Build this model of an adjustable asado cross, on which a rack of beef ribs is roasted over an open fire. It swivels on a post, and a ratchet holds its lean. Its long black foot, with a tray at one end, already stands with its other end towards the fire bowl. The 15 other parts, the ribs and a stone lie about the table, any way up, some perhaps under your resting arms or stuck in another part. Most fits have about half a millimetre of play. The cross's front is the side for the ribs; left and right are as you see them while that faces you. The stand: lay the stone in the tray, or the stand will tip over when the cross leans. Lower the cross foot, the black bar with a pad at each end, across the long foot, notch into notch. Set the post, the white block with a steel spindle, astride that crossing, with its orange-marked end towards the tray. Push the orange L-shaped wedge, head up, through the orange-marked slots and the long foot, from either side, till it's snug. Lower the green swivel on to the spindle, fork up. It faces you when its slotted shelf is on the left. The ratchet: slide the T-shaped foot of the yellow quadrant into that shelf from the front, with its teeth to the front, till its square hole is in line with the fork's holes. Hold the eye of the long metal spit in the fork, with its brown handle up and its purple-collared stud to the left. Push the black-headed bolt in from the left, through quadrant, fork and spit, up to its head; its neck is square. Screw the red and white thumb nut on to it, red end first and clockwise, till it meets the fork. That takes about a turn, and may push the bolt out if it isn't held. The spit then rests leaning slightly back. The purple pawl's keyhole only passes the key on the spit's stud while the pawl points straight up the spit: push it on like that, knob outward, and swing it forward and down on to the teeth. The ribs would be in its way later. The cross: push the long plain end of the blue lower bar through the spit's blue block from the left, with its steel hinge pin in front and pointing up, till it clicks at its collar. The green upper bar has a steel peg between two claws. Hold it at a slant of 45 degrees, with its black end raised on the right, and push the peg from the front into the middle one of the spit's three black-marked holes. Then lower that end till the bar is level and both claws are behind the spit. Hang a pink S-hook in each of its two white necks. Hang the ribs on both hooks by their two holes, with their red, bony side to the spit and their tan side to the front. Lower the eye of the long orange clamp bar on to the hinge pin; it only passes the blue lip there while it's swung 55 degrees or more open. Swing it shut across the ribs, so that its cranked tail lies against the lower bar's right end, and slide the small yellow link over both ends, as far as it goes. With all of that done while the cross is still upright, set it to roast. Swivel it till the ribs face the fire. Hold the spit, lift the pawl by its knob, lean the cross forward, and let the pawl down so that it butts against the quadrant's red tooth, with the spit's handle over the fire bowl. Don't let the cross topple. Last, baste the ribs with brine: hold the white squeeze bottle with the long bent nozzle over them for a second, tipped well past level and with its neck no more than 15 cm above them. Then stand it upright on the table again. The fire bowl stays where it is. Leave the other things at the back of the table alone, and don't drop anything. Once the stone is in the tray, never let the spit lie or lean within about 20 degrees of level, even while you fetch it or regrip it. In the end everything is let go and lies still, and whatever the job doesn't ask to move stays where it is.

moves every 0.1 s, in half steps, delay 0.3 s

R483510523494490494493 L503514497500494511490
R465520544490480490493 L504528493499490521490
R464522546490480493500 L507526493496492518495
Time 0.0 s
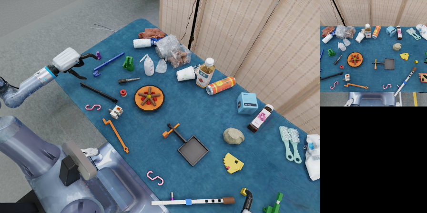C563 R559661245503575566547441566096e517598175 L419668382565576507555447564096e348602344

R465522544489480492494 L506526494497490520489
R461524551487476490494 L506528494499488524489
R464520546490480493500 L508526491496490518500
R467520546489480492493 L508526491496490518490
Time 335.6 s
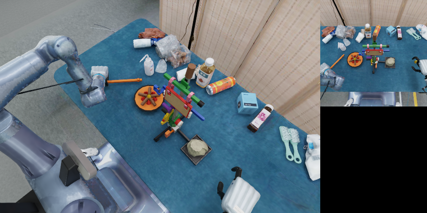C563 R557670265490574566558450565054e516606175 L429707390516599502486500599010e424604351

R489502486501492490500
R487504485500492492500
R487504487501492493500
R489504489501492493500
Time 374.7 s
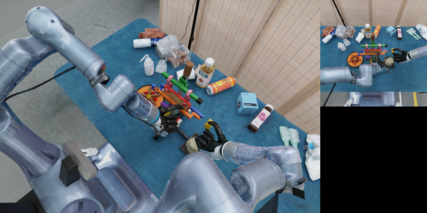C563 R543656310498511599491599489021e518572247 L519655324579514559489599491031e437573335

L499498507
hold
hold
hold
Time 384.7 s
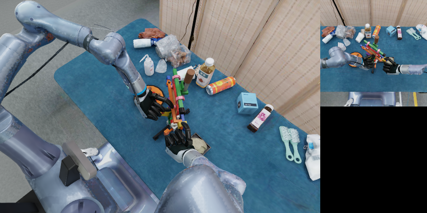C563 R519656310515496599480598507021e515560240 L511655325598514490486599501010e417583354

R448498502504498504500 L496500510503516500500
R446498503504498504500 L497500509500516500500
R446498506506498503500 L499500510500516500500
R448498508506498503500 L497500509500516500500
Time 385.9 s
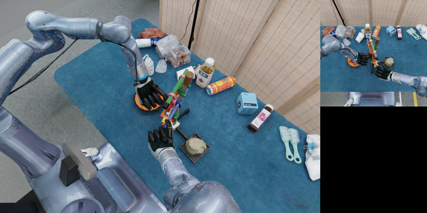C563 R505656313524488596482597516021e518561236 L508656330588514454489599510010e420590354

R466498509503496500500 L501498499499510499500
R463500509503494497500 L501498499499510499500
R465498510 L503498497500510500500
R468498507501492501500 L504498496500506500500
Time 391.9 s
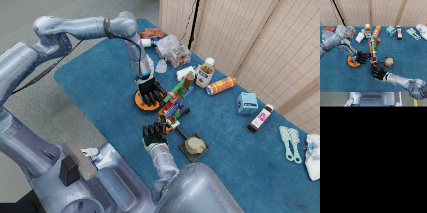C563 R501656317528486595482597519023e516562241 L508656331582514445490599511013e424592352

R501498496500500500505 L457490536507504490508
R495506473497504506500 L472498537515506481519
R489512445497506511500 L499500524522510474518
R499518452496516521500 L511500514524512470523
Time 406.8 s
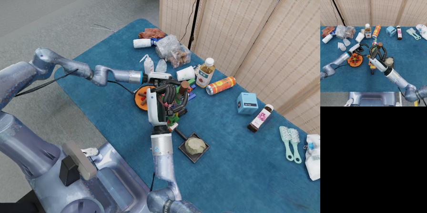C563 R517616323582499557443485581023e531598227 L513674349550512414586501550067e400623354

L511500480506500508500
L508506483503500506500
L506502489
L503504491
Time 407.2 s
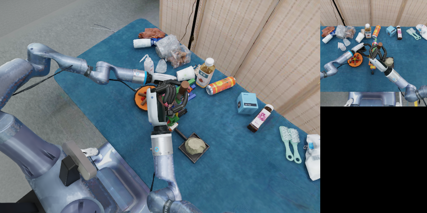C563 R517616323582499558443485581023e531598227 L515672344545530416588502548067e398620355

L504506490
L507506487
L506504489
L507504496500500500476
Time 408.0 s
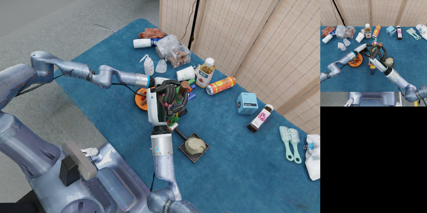C563 R517616323582499558443485581024e531598227 L518674340544532416588503548055e398626353

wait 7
L499496501511500508500
L499494501521500515500
L499494501523498517500
L500494503524498515500
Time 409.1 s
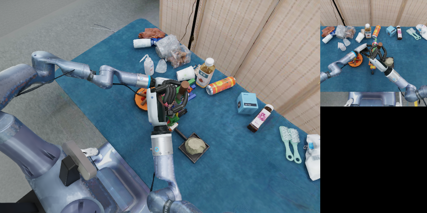C563 R517616323582499558443485581024e531598227 L518674340544533417588503547046e399626352

L500494503526500517500
L501494501527500518500
L501494501527500518500
L500494500527500518500
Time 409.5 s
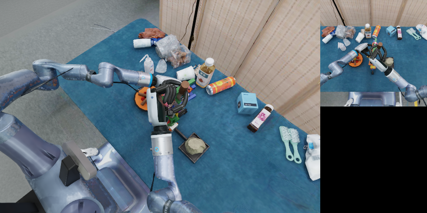C563 R517616322582499558443485581024e531598227 L518672340540551424587505549046e399631349

L499496501516500510500
L500498503506500503500
Le503490506
hold
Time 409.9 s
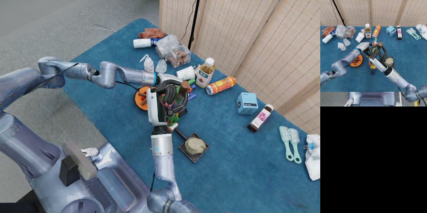C563 R517616322582499558443485581024e531598227 L518671340533567434587507550046e405628350

hold
hold
hold
R494500511496500499490 L499500504496500499500
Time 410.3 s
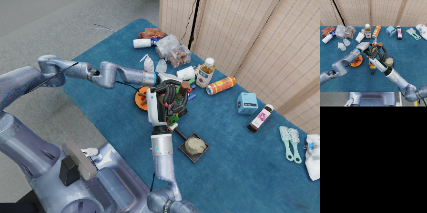C563 R517616322582499558443485581024e531598227 L518671340532568434586507550046e406627350

R488498521491500494490 L496502504491498494500
R479496530489498492490 L493502507487498493500
R476498533489498492490 L492502509486498492500
R475498537486498492490 L493504510484498490500
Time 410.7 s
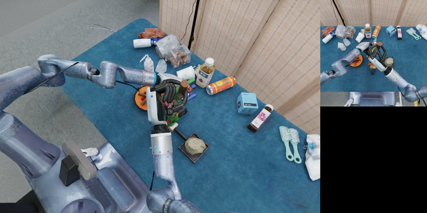C563 R516616324582499557443487581024e530597228 L518671340533567434586507550046e405627350

R472500540484498490490 L493504510483498489500
R468502544483498489490 L492504511481498487500
R465504547481496487490 L489506511480498486500
R464506549481496487490 L489506511480498486500
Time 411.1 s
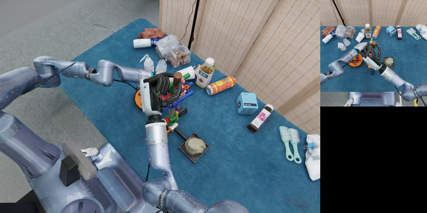C563 R512615331581499558442498581024e529592233 L517672342538559428586506550046e400629350

R461508549480496486490 L489506511480496486500
R461510549480498486490 L489508511479496485500
R461512549481498485490 L489508511479498485500
R462516547483496486490 L489508514481498485500
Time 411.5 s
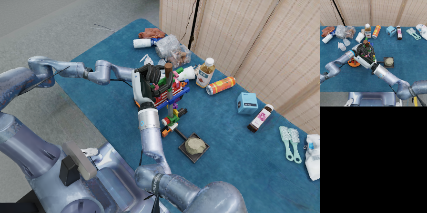C563 R505616340580499560441513579024e525584240 L515673344543545422586505551046e395629351

R464516546483496486490 L490508513483498486500
R465518541484498487490 L492508509484498487500
R469518537486498489490 L492508509489498489500e508506497
R480512523490498493490 L496504504493500493500
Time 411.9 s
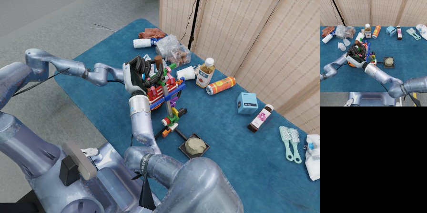C563 R497619349579500562441529575024e519578249 L513675347549528418585504552045e394624354

R482510519491498494490 L496504501493500493500
R482510519493498493490 L496504504493500493500
R482512519493498493490 L496506504493498493500
R490508510
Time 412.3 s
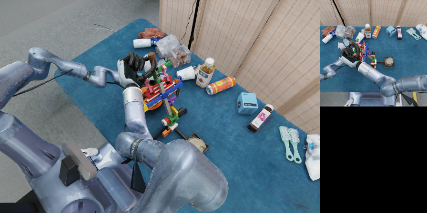C563 R493622355578500562443539572024e513574255 L512676348551518416585502553045e396623354

R492506509497500497490 L497502500494500497500
R490506510496500496490 L496502501494500497500
R490508513494498497490 L499502501497500497500
R492508511494498497490 L499504501496500496500
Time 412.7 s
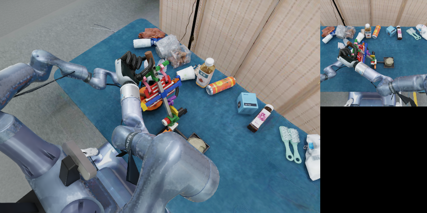C563 R490623358578500563444544570024e510572258 L511677349553512416585502553045e398625353

R494504506 L500504500489500489500
R496502501 L500504497483500486500
L501506496481500485500
L501504496483500483500
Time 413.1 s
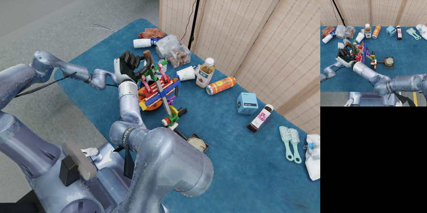C563 R489624360577500563444547568024e508571259 L511677349553507416585501553045e399627352

L501502496490500490500
hold
hold
hold
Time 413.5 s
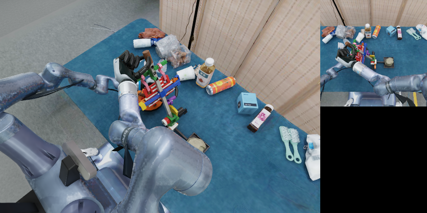C563 R488625360577500563444547568024e507571259 L511678349553491416584500554045e405633346

L500500500500500500512
L500500500500500500512
L500500500500500500505
hold
hold
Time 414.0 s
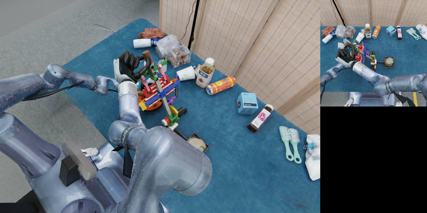C563 R488625360577500563444548568024e507571259 L511678349553491416584499554046e406634346

hold
L494500503500500500523
L489500506500500500523
L490500504500500500513
L496500501500500500505
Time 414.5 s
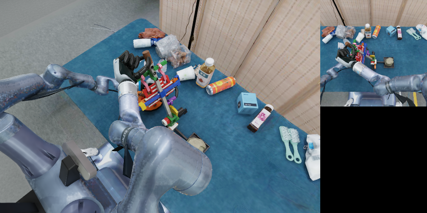C563 R488625360577500564444548568024e507571259 L511678349553491416584499554051e406634346

L483502523
L467506548
L448498544506494508505
L439488519507492515505
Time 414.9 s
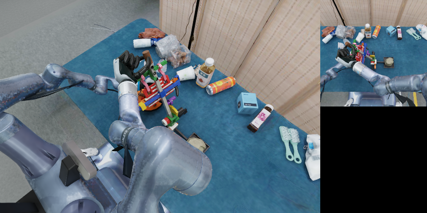C563 R488625360577500564444548568024e507571259 L509678350553490416584500554065e404633347

L431478528499488518500
R497504506499500499490 L427480535500484520505
R494506509497500497490 L428480522503484520505
R490510510496500496490 L427476521502482521505
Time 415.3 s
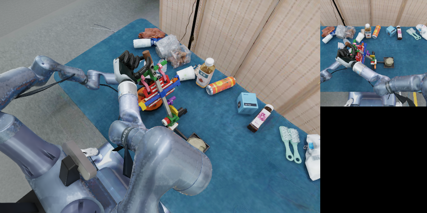C563 R488625360577500564444548568024e507571260 L500677356556496417583503556066e394628351

R493506507 L455486518500488514500
R493508507494500497490 L455486515500488514505
R492510509494500497490 L441482512502486518505e412494464
R489510511496500496490 L427476521500482523505
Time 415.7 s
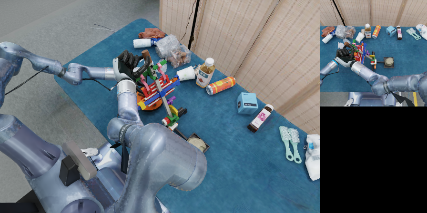C563 R487626362577500563445549567024e505570261 L486673360564505423576512564068e373618354

R493508507 L451488516502488516500
R494508506496500499490 L455486512499488513505
R493508507494500497490 L442484511502488518505e447510454
R490510510493500496490 L427480518505484521505e446490458
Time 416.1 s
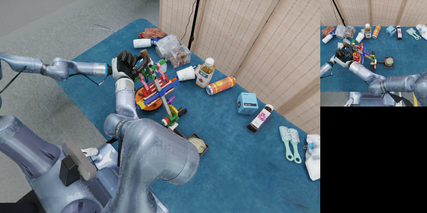C563 R486627363578500563446552566024e502570263 L476670362569515429568520571069e358617347

R493508507 L451492513506492514500
R496506504 L451490513504492516505
R496506504497500497490 L441482512503488520505
R493508507 L427480518507484524500e463464475
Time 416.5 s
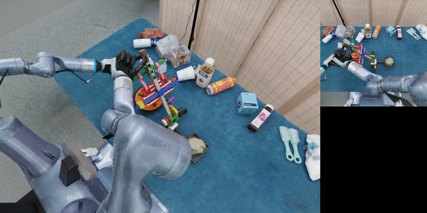C563 R484628365578500563447555564024e500569264 L465666364573523435559527576070e348618339

R496506504 L453490513506490514500
R497506503497498497490 L454492516504490516500
R496506504 L442486519505486521500
R496506504496500499490 L438484523509486523500
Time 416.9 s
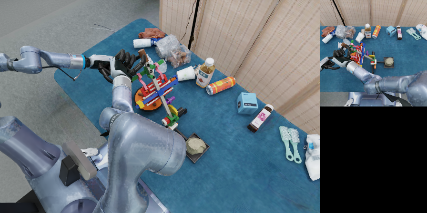C563 R484629366578500563448557564024e498569265 L454663366574533442550531581071e343612336

R497506503 L442492536512484525500
R497506503 L445498550513480527500
R499504501 L465498536512486520500
L499510538513492513500
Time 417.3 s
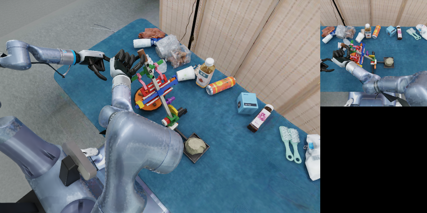C563 R483630367577500563448558563024e497569266 L444660369574545450538534586071e340605335

L519524552514492511500
L523528559514492511500
L532530551514496508500
L543532548513498504500
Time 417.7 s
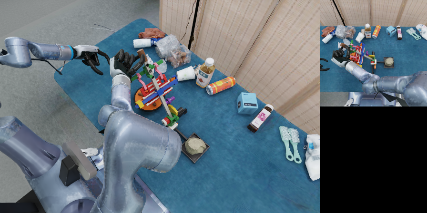C563 R483630367577500563449559563024e496569266 L440661378572558461525531592071e343604339

L549534545513498501500
L533522529508498500500
L533522526507500501500e534518517
L540528539510498501500e544520518
